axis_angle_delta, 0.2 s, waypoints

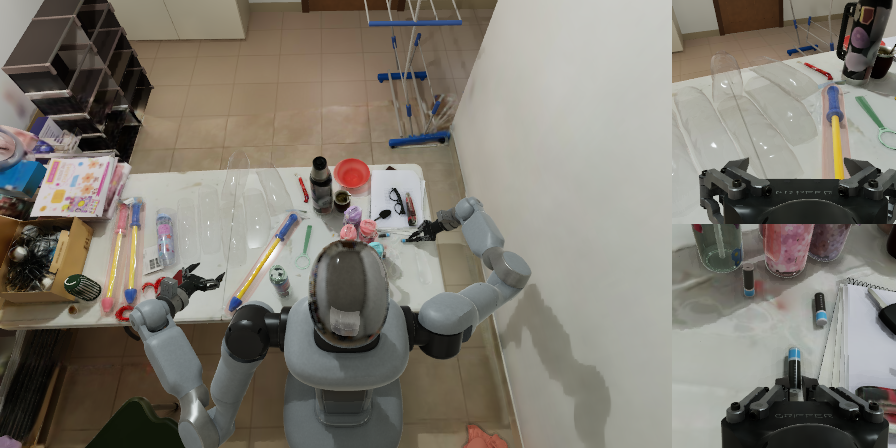R 494 -291 15, -1 62 -79, 98 15 10, 14. L 299 470 197, 76 -29 -58, -36 -93 0, 102. Camera -190 14 1410, 48 1 -88, 0 -100 -1

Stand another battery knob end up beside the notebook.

right position: 0.1 -0.7 2.0; rotation: 0.40 -0.82 -0.42 0.2; gripper: 0.0
